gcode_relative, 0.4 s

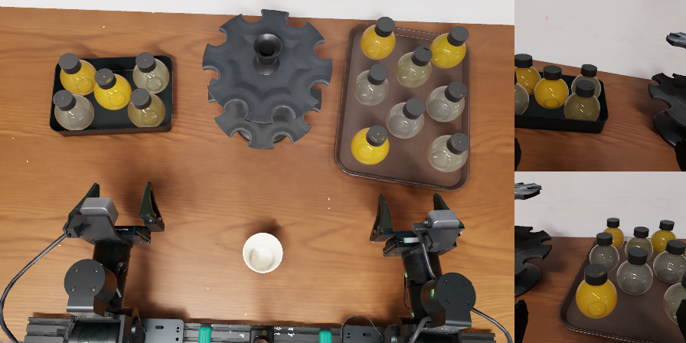R 242 -242 188, 99 7 -8, 6 -100 -3, 93. L 243 252 193, 100 1 -8, 2 -99 16, 93. Camera 37 26 905, 33 0 -94, 3 -100 2

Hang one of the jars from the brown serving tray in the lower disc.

T1 G91 G1 X14.7 Y1.3 Z-7.5 A-0.5 B2.5 C0.1 S73.3
